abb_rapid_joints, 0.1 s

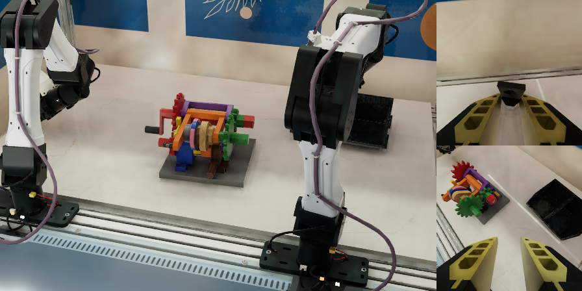R joints -10 69 68 -64 -35 -50, 270 -254 230, 44 50 -75, 75 -67 -1, 33. L joints 9 112 57 -15 -58 -64, 336 498 47, 5 86 -50, 100 -7 -2, 25. Camera -816 -344 756, 82 23 -52, 27 -96 0
T_ROB_R: MoveAbsJ [-10.3,69.0,68.5,-64.1,-34.6,-49.8], vmax, fine, tool0;
T_ROB_R: g_MoveTo 33.3;
T_ROB_L: MoveAbsJ [8.6,112.4,57.3,-15.1,-57.5,-64.4], vmax, fine, tool0;
T_ROB_L: g_MoveTo 24.5;

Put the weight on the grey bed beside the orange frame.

T_ROB_R: g_MoveTo 33.9;
T_ROB_L: MoveAbsJ [8.6,110.1,58.8,-17.6,-57.2,-64.5], vmax, fine, tool0;
T_ROB_L: g_MoveTo 0.0;
